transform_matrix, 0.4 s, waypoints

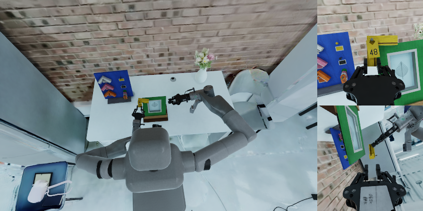R 419 -137 269, 4 93 -37, -92 17 35, 18. L 414 80 213, 95 -16 27, -14 -99 -9, 21. Camera -121 -28 1220, 47 -2 -88, -7 -100 -1
right matrix: -0.386 -0.922 0.036 0.419 -0.328 0.174 0.929 -0.137 -0.862 0.347 -0.369 0.269; gripper: 0.018
left matrix: -0.280 -0.142 0.950 0.414 -0.049 -0.986 -0.161 0.080 0.959 -0.092 0.269 0.213; gripper: 0.021

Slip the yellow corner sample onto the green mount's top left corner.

right matrix: -0.386 -0.922 0.036 0.419 -0.326 0.173 0.929 -0.137 -0.863 0.347 -0.368 0.269; gripper: 0.019
left matrix: -0.300 0.014 0.954 0.444 0.010 -1.000 0.017 0.078 0.954 0.015 0.300 0.212; gripper: 0.000
